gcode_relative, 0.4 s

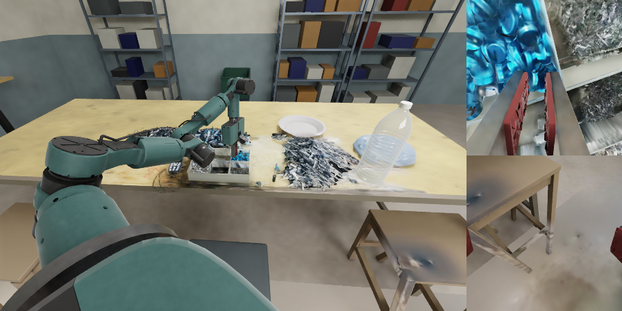R 662 -409 -67, 81 -1 -58, -3 -100 -2, 86. L 576 555 65, -13 -15 -98, -89 -41 18, 9. Base. Head 47 36. Camera 88 43 574, 55 59 -59, 72 -69 -1

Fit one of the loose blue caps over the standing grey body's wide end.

T2 G91 G1 X1.7 Y0.0 Z-2.8 A0.0 B-0.4 C-0.1 S10.3
